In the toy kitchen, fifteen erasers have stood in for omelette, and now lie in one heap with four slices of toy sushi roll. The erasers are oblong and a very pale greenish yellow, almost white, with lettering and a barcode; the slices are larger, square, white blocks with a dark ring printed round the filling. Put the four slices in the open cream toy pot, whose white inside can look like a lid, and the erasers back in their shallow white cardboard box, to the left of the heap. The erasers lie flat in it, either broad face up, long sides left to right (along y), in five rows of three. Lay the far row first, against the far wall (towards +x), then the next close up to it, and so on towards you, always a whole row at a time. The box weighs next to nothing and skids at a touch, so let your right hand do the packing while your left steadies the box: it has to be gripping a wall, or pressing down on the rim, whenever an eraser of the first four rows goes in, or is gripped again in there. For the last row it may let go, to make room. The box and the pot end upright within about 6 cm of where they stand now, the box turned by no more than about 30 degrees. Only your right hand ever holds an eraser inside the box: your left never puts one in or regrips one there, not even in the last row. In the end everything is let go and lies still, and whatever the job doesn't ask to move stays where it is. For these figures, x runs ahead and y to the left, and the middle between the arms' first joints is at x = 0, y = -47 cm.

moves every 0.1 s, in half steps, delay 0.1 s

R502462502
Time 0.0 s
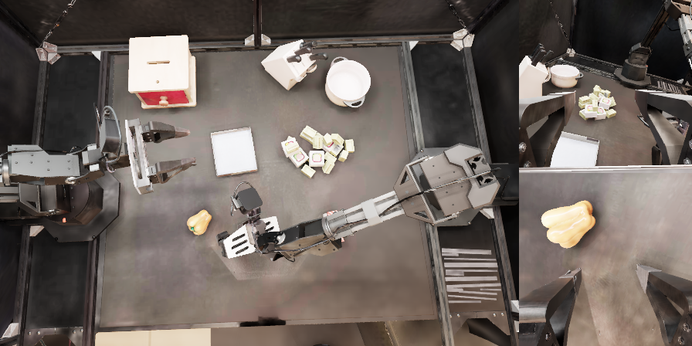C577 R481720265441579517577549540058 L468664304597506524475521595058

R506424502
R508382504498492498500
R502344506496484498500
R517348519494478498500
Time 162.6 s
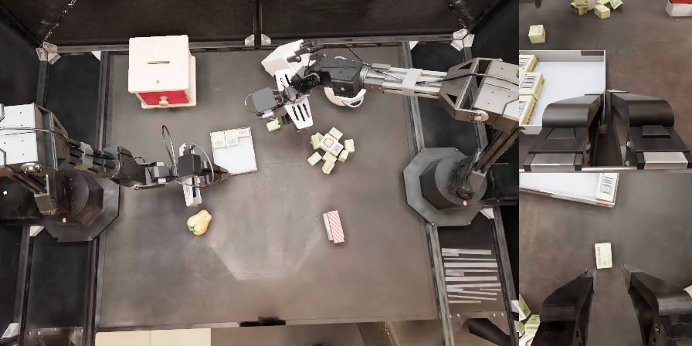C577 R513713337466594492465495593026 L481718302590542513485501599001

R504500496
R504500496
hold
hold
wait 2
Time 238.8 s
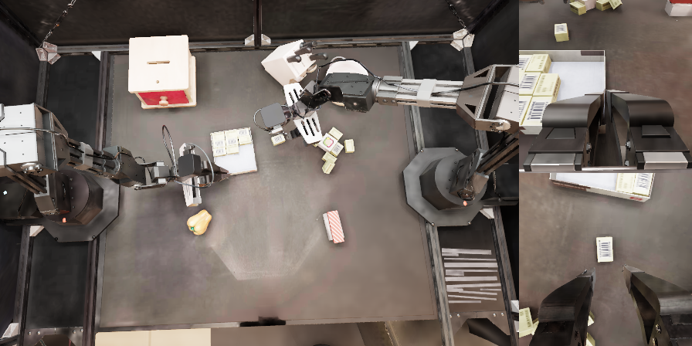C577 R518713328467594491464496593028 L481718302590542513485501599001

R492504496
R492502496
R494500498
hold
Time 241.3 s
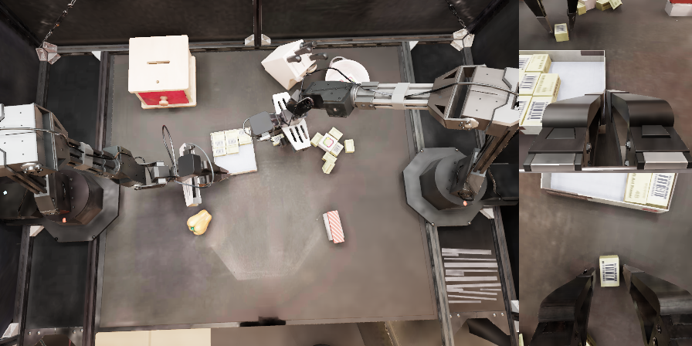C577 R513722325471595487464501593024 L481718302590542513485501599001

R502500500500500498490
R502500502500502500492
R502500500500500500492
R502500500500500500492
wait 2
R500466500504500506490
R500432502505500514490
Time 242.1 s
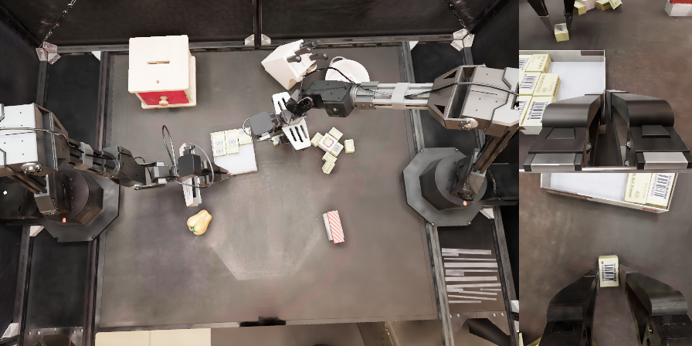C577 R513721325471595487463501593019 L481718302590542513485501599001

R479434481511508515490
R460456458516514509490
R464480456512508505490
R456478452514506505490
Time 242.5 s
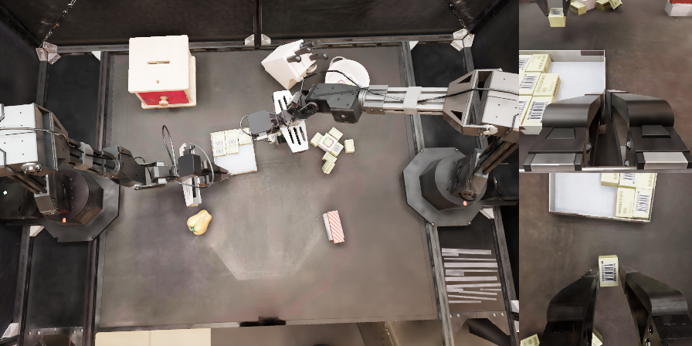C577 R510714322466594495470494595019 L481718302590542513485501599001

R450472464516512507490
R446472462518510507490
R459482468514502505490
R464496490510502502490
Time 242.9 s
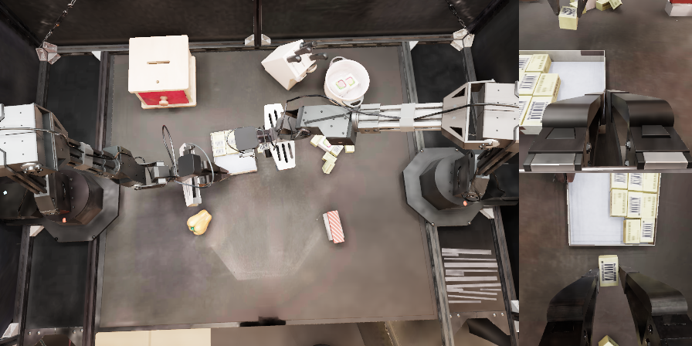C577 R502710316463593506478486596019 L481718302590542513485501599001

R468506509508504502490
R467510513506504500490
R469506511506504502490
R472504507
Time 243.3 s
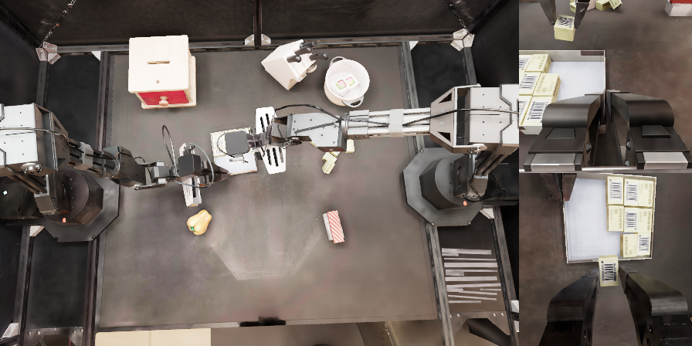C577 R498711317463592510481482596019 L481718302590542513485501599001

R476502503
R478502501504500502490
R478502501504502502490
R478502501
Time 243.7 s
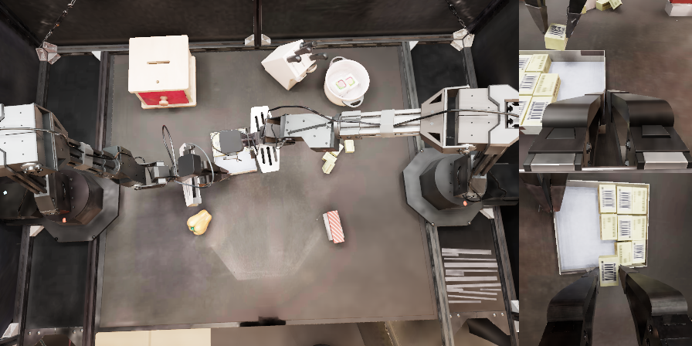C577 R495712318463592513483480596019 L481718302590542513485501599001

R480498501
R488498497
R492498496
R492496496
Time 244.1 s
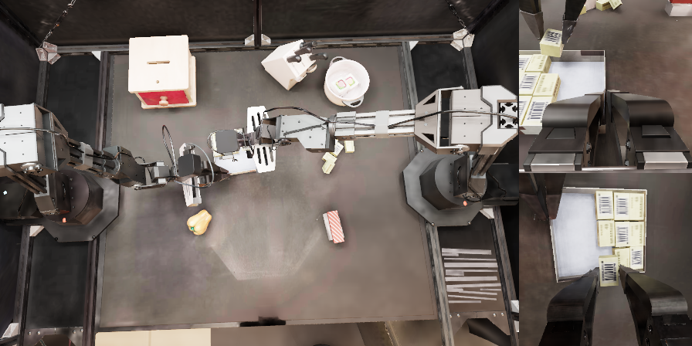C577 R493713318463592514484479596019 L481718302590542513485501599001

R494496496
R494494496
R494498498
R496498498
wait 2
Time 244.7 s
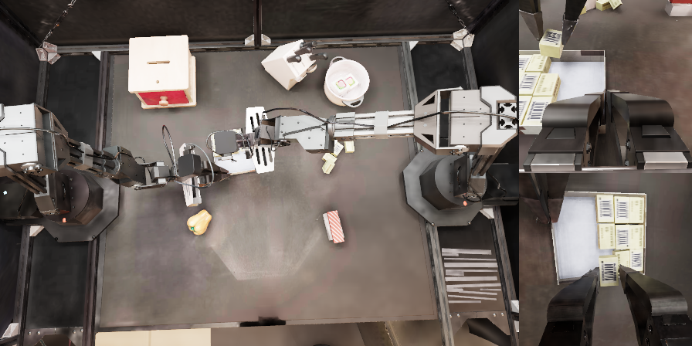C577 R492713318463592514483479596019 L481718302590542513485501599001

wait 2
R498504500500502500490
R496510500
R496516500500502498490
R498516500
R500518500500500496490
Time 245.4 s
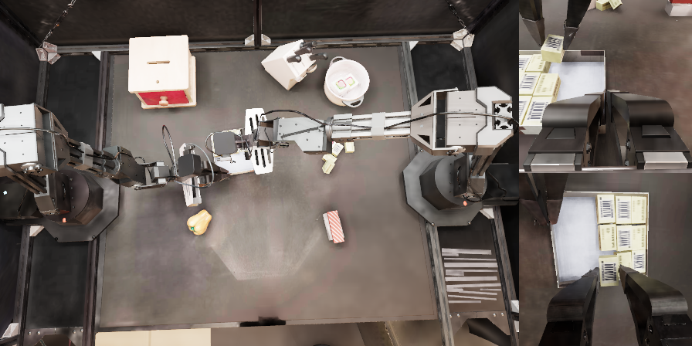C577 R492714318463592514484479596019 L481718302590542513485501599001

R500518502
R500518502500500496490
R500516500
R502516500498500496490
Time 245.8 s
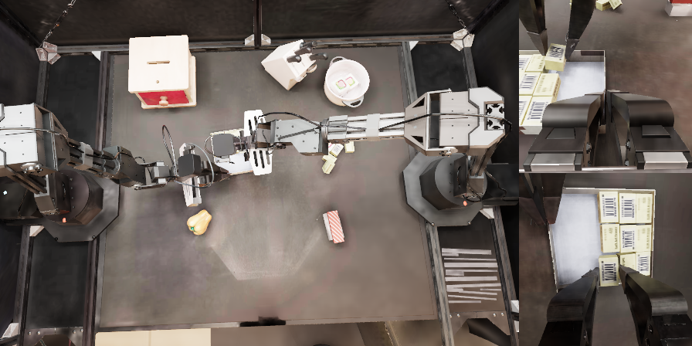C577 R492718318465593514484479596019 L481718302590542513485501599001

R502516500
R502512502
R500506502
R500502502
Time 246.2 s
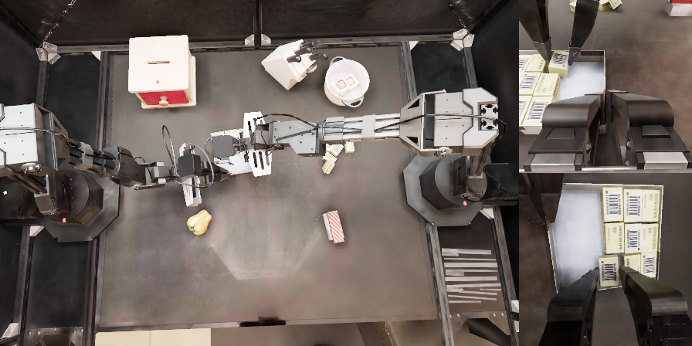C577 R492720318467593514484480597019 L481718302590542513485501599001

hold
hold
hold
hold
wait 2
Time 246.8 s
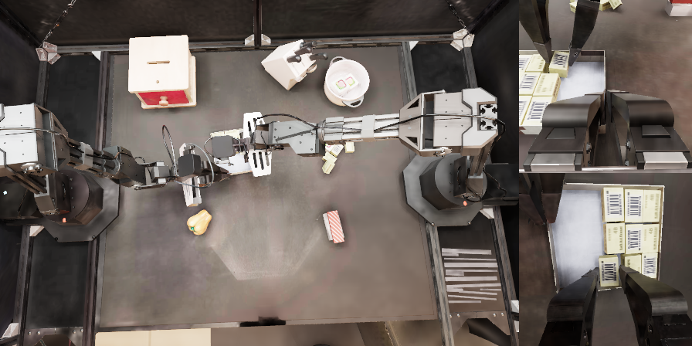C577 R492720318467593514483480597019 L481718302590542513485501599001

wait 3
R500500508
R497500512500502500490
R497500516
R497500516
R498500510
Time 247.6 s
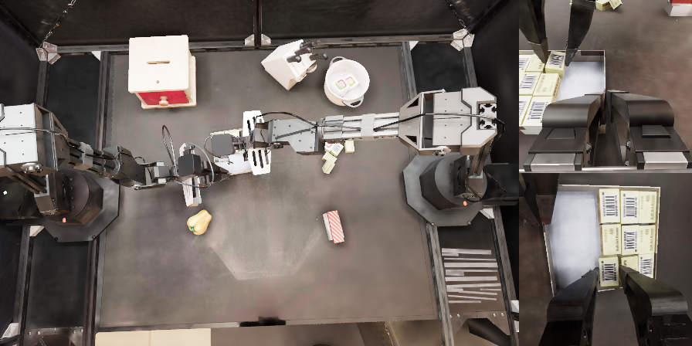C577 R491720319466593514484480597019 L481718302590542513485501599001

R500500506
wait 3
R500500504
hold
hold
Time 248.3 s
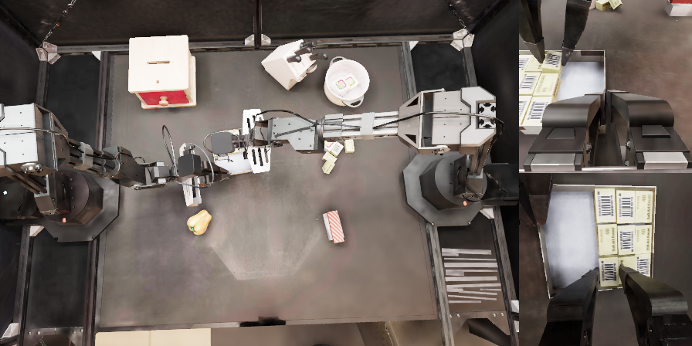C577 R491720320467593514484480597019 L481718302590542513485501599001

hold
hold
R500502500500502500514
R500500500500502500508
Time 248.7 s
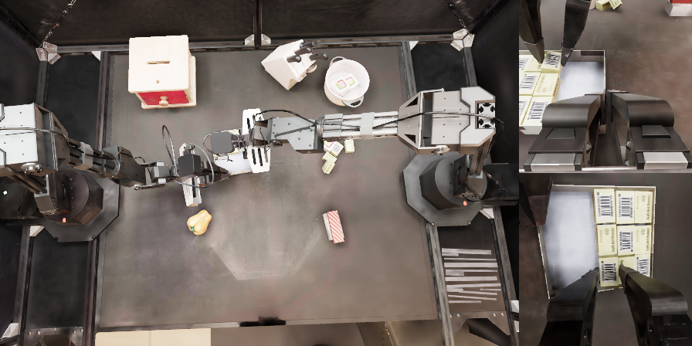C577 R491720320467593514484480597020 L481718302590542513485501599001

hold
hold
hold
hold
